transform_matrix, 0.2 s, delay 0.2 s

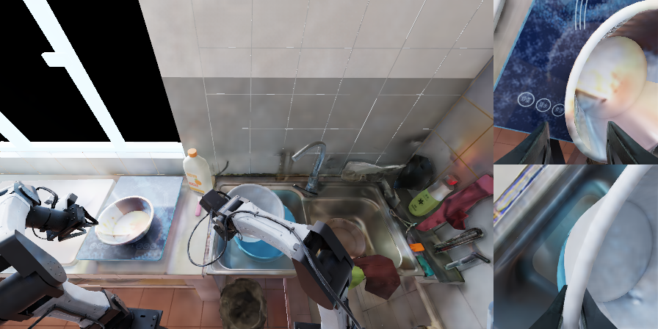R 294 10 256, 36 4 -93, 70 -68 23, 9. L 231 479 315, 30 -21 -93, 52 -78 34, 44. Camera -54 -65 964, 68 5 -73, 7 -100 0
right matrix: 0.623 0.696 0.357 0.294 0.733 -0.678 0.044 0.010 0.273 0.234 -0.933 0.256; gripper: 0.009
left matrix: 0.798 0.524 0.297 0.231 0.590 -0.779 -0.212 0.479 0.120 0.344 -0.931 0.315; gripper: 0.044

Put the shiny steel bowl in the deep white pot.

right matrix: 0.637 0.667 0.387 0.294 0.751 -0.650 -0.117 -0.023 0.173 0.365 -0.915 0.257; gripper: 0.000
left matrix: 0.811 0.479 0.335 0.239 0.563 -0.796 -0.224 0.478 0.159 0.370 -0.915 0.313; gripper: 0.045
